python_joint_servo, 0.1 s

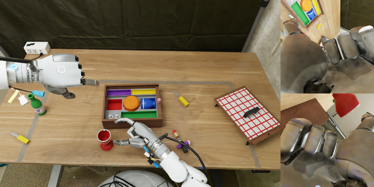R joints -64 -33 -37 -94 -14 26 -10, 397 80 110, -1 95 -31, -100 -1 1, 76, tips -74 -121 228, -72 -212 229, -31 -147 129, -10 -149 125, 9 -156 118. L joints 43 68 -10 -119 26 -60 -26, 428 167 379, 51 -7 -86, 35 -89 28, 68, tips -59 126 220, -59 207 221, -20 149 122, 1 151 118, 20 157 110. Camera 26 -13 889, 59 0 -80, -1 -100 0
right.servo_j([-1.122, -0.578, -0.652, -1.633, -0.237, 0.456, -0.177])
right.gripper.move(0.076)
right.move_thumb(-0.074, -0.121, 0.228)
right.move_index(-0.072, -0.212, 0.229)
right.move_middle(-0.031, -0.147, 0.129)
right.move_ring(-0.010, -0.149, 0.125)
right.move_little(0.009, -0.156, 0.118)
left.servo_j([0.743, 1.181, -0.169, -2.078, 0.457, -1.043, -0.456])
left.gripper.move(0.068)
left.move_thumb(-0.059, 0.126, 0.220)
left.move_index(-0.059, 0.207, 0.221)
left.move_middle(-0.020, 0.149, 0.122)
left.move_ring(0.001, 0.151, 0.118)
left.move_little(0.020, 0.157, 0.110)

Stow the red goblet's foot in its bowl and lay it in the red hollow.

right.servo_j([-1.111, -0.555, -0.665, -1.579, -0.239, 0.503, -0.195])
right.gripper.move(0.079)
right.move_middle(-0.031, -0.147, 0.130)
right.move_little(0.009, -0.156, 0.117)
left.gripper.move(0.071)
left.move_middle(-0.020, 0.150, 0.122)
